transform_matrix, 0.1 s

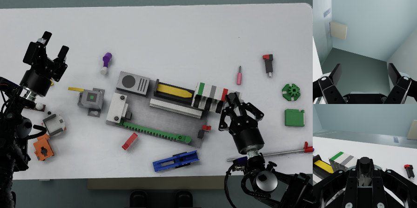R 429 -197 153, 94 24 -26, 25 -97 0, 22. L 586 297 240, 91 -41 4, 9 29 95, 88. Camera 186 27 1243, 21 0 -98, -1 -100 0
right matrix: 0.248 0.252 0.935 0.429 0.065 -0.968 0.244 -0.197 0.967 0.000 -0.256 0.153; gripper: 0.022
left matrix: 0.405 0.089 0.910 0.586 0.864 0.289 -0.413 0.297 -0.299 0.953 0.040 0.240; gripper: 0.088

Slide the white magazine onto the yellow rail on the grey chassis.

right matrix: 0.259 0.250 0.933 0.429 0.062 -0.968 0.242 -0.193 0.964 -0.005 -0.266 0.147; gripper: 0.000
